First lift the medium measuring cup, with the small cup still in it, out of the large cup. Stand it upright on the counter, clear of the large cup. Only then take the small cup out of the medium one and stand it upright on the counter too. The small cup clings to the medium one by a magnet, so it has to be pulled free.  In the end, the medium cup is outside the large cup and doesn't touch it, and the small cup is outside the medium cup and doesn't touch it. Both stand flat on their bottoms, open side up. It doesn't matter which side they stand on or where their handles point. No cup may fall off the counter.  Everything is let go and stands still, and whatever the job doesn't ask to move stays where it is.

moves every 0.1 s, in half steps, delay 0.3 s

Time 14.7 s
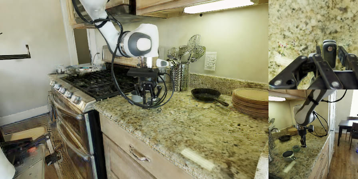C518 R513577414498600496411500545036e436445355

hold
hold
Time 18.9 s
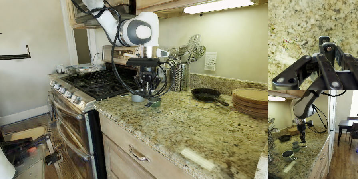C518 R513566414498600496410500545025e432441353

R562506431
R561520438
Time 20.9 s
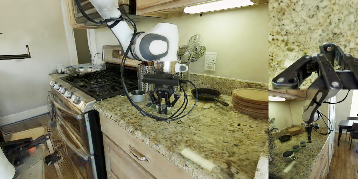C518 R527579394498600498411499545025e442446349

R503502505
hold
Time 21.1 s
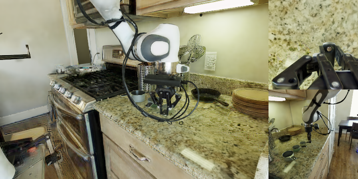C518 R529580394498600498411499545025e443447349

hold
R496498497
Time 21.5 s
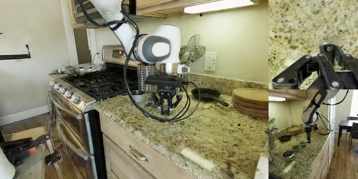C518 R530580395498600498410500544025e444448350

R496498495
R496498497
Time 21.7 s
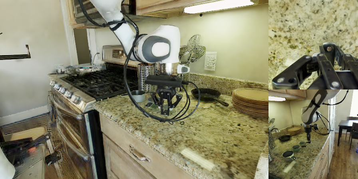C518 R530580395498600498410500544025e443448350

R496498497
R496498497
R496498497
R496498497
R496498497
R496498497
R496498497
R496498497
R496498497
R496498497
R496498497
R496498497500500500520
R496498497500500500520
R497498499500500500520
R500498500500500500513
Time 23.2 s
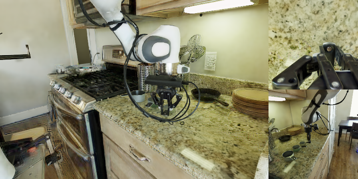C518 R530580394498600497410500544025e443448350

hold
hold
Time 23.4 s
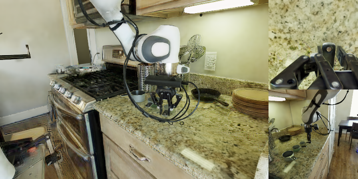C518 R529580394498600497410500544036e443448350

hold
hold
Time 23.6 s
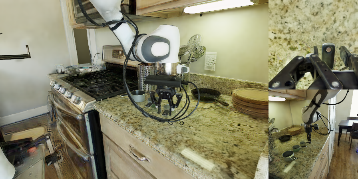C518 R529580394498600497410500544045e443448350

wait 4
R501476502
R501450502
R501414502500500500540
R501388502500500500540
R499380503500500500540
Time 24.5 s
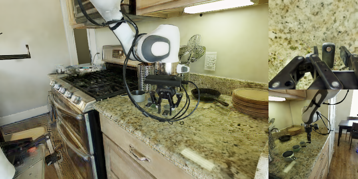C518 R529579394498600497410500544045e443447350

R497384504502500499533
R495424504503500501524
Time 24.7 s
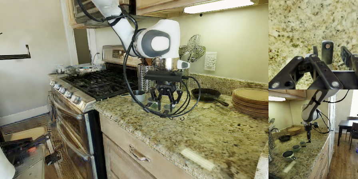C518 R529574394499600497410500544051e440445349

R496460506503500501516
R496490506502500504507
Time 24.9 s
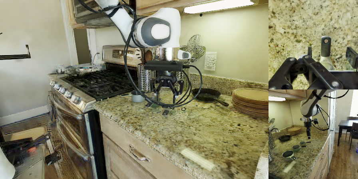C518 R530564394499600497410501545069e437442347

R497506508
R497508508
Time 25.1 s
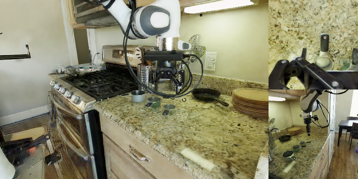C518 R530557393500600497411502545085e434440346

R500508509
R501508511
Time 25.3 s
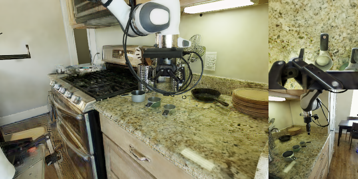C518 R529556393500600496411502545088e433439346

R502508508
R503506507
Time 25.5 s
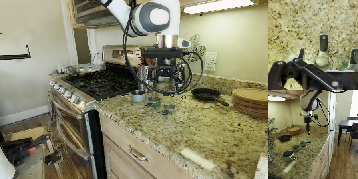C518 R529556393500600496410501545088e433439346

R505502506
R507500506
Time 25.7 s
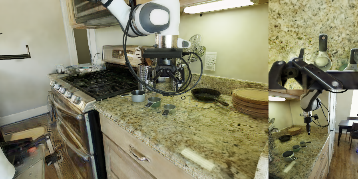C518 R529557393499600496410501545088e433439346

R506498504
hold
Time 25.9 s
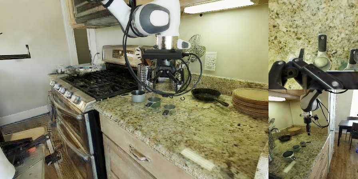C518 R529557394499600497411500545088e434439346

hold
hold
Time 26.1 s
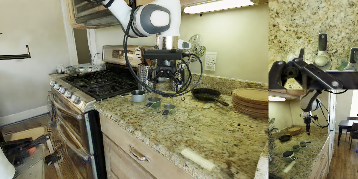C518 R529557394499600497411500545088e434440346

hold
hold
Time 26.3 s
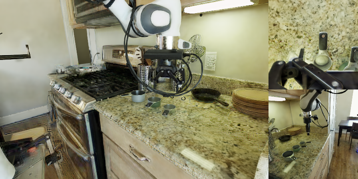C518 R530557394499600497411500545088e434440346

hold
hold
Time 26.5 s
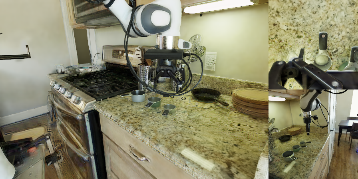C518 R530557394499600497411500545088e434440346

hold
hold
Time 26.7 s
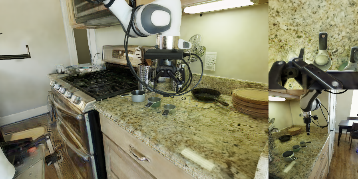C518 R529557394498600497411500545088e434440346

hold
hold
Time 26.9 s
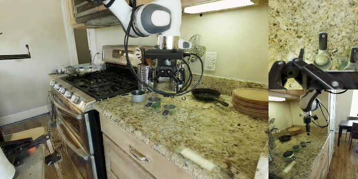C518 R529557394498600497410500545088e434440346

hold
hold
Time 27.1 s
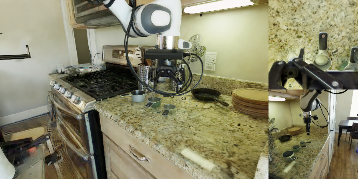C518 R529557394498600497410500545088e434440346

hold
hold
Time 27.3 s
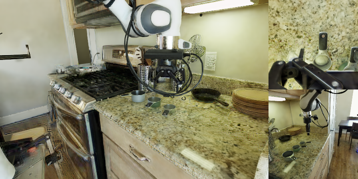C518 R529557394498600497410500545088e434440346

done
